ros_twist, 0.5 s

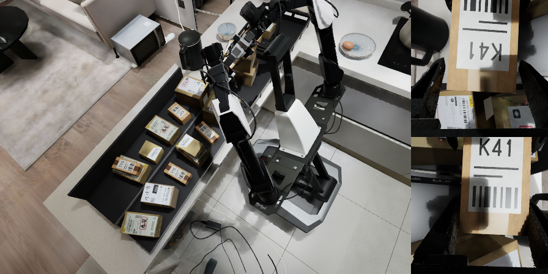R 384 -25 247, 34 69 -64, 89 -1 46, 56. L 384 41 249, 37 -65 -66, -88 -3 -47, 71. Camera -2 564 929, 33 -28 -90, -79 -60 -11

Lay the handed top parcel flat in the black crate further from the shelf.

right_twist: {linear: {x: 0.032, y: -0.088, z: -0.007}, angular: {x: 0.03, y: 0.07, z: -0.19}}
right_gripper: {position: 0.015}
left_twist: {linear: {x: 0.005, y: 0.158, z: 0.010}, angular: {x: -0.05, y: 0.11, z: 0.27}}
left_gripper: {position: 0.072}
